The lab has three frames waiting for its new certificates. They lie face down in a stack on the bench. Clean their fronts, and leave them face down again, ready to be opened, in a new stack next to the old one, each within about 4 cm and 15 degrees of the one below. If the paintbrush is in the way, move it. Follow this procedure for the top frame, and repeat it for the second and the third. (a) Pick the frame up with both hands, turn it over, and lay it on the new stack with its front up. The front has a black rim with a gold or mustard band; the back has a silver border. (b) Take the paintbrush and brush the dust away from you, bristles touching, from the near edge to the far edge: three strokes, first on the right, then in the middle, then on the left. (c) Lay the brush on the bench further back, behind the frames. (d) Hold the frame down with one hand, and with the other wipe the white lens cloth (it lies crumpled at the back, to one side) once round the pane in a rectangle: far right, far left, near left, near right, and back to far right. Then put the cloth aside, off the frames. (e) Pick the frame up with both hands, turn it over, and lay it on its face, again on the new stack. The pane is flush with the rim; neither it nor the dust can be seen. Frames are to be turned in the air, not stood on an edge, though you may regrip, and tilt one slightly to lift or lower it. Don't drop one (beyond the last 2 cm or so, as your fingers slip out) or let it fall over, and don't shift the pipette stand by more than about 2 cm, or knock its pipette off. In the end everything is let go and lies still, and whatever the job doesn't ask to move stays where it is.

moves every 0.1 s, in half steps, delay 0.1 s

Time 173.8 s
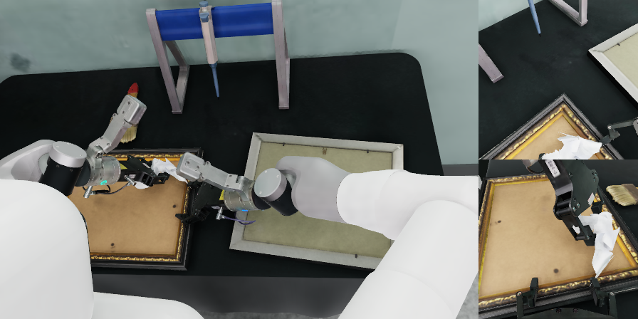C559 R440711351418552524527499596070e547627300 L426702369540581544575499434041e339639291

R503514490 L475462521504496498500
R503514490 L457464530503494496500
R503514490 L445458539503490496500
R503514490 L459472527501492496500
R509500489 L459484529502494498500
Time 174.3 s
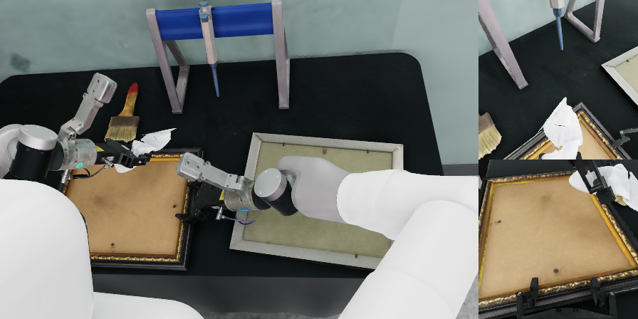C559 R440711351418552524527499596070e547627300 L418692375540578548578498438041e335634289

R515488488 L448492535502494498500
R519478493 L435492547502492498500
R512478498 L452494534502494498500
R510478499 L452498534502494500500
R512474498 L446502537500494500500
